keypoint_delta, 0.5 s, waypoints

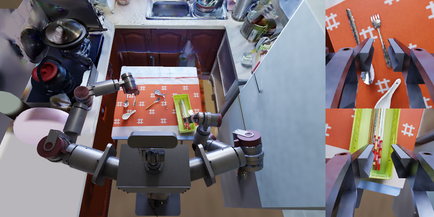R 193 1091 531, 2 90 44, 96 -15 25, 27. L -211 1133 757, -4 95 30, 94 13 -31, 22. Camera 1222, 1 87 49, 100 -1 0

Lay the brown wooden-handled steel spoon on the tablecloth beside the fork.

R501501500495500500504499502 L567511444559492465575503508
